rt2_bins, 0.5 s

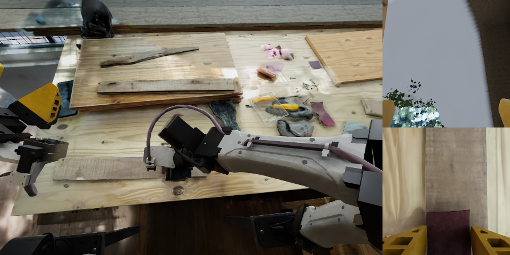R 197 25 38, 3 48 -88, 100 -6 0, 37. L 251 199 372, 69 -66 30, 43 4 -90, 93. Camera 65 -11 577, 43 -7 -90, -9 -100 4

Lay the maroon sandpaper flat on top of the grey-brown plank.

0 128 128 127 128 128 128 168 128 128 128 128 128 128 0
